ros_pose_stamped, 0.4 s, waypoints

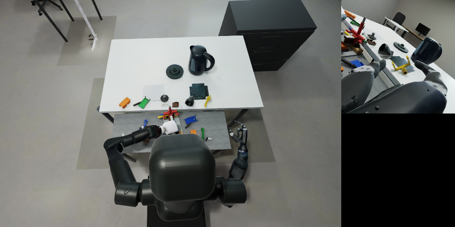R 354 -357 155, 75 66 -3, 58 -64 51, 46, tips -1 94 169, -4 160 182, -10 98 117, -31 99 119, -48 100 120. L 368 20 13, 18 3 -98, 20 -98 1, 21, tips -7 113 157, -6 161 167, 8 110 110, 33 113 109, 41 114 111. Camera 40 24 1092, 40 1 -92, -2 -100 -2
right_pose: {position: {x: 0.3539, y: -0.3568, z: 0.1548}, orientation: {x: -0.580, y: -0.422, z: -0.693, w: 0.064}}
right_gripper: {position: 0.0458}
right_thumb: {thumb_x: -0.0006, thumb_y: 0.0942, thumb_z: 0.1685}
right_index: {index_x: -0.0040, index_y: 0.1601, index_z: 0.1820}
right_middle: {middle_x: -0.0096, middle_y: 0.0977, middle_z: 0.1170}
right_ring: {ring_x: -0.0306, ring_y: 0.0989, ring_z: 0.1189}
right_little: {little_x: -0.0478, little_y: 0.1004, little_z: 0.1204}
left_pose: {position: {x: 0.3684, y: 0.0196, z: 0.0133}, orientation: {x: -0.991, y: -0.099, z: -0.094, w: 0.006}}
left_gripper: {position: 0.0214}
left_thumb: {thumb_x: -0.0071, thumb_y: 0.1129, thumb_z: 0.1574}
left_index: {index_x: -0.0065, index_y: 0.1608, index_z: 0.1667}
left_middle: {middle_x: 0.0078, middle_y: 0.1095, middle_z: 0.1096}
left_ring: {ring_x: 0.0327, ring_y: 0.1127, ring_z: 0.1093}
left_little: {little_x: 0.0413, little_y: 0.1143, little_z: 0.1109}

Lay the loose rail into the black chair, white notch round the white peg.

right_pose: {position: {x: 0.3539, y: -0.3570, z: 0.1550}, orientation: {x: -0.580, y: -0.422, z: -0.694, w: 0.064}}
right_gripper: {position: 0.0501}
right_thumb: {thumb_x: -0.0006, thumb_y: 0.0947, thumb_z: 0.1684}
right_index: {index_x: -0.0039, index_y: 0.1593, index_z: 0.1820}
left_pose: {position: {x: 0.3703, y: 0.0201, z: 0.0029}, orientation: {x: -0.990, y: -0.104, z: -0.096, w: 0.006}}
left_gripper: {position: 0.0000}
left_thumb: {thumb_x: -0.0071, thumb_y: 0.1128, thumb_z: 0.1574}
left_index: {index_x: -0.0065, index_y: 0.1605, index_z: 0.1667}
